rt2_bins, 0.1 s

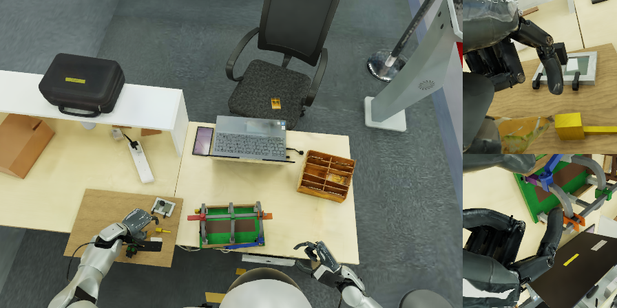R 257 -182 237, 4 95 -30, 92 9 39, 36, tips 26 106 127, 18 149 137, 2 107 74, -19 110 78, -39 109 74. L 369 356 56, -1 -26 -97, -96 28 -7, 26, tips 55 -113 114, 58 -145 129, 28 -105 68, 7 -114 72, -12 -119 68. Camera 74 43 1320, 46 1 -89, 5 -100 1

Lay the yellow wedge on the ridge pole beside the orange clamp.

0 128 128 128 128 128 128 143 128 128 128 128 128 128 128 128 128 128 128 128 128 128 128 128 127 126 128 128 128 174 128 128 128 128 128 128 128 128 128 128 128 128 128 128 128
